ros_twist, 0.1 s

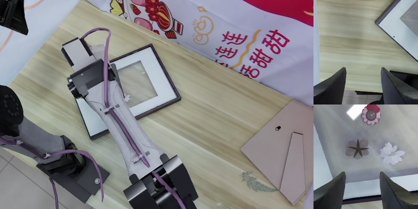R 217 247 67, 25 27 -93, 77 -64 2, 41. L 204 459 270, 36 5 -93, 18 -98 1, 42. Camera 103 2 699, 26 17 -95, 55 -83 0

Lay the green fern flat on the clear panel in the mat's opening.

right_twist: {linear: {x: 0.012, y: -0.091, z: 0.011}, angular: {x: 0.03, y: -0.01, z: 0.17}}
right_gripper: {position: 0.041}
left_twist: {linear: {x: 0.000, y: 0.000, z: 0.000}, angular: {x: 0.00, y: 0.00, z: 0.00}}
left_gripper: {position: 0.042}
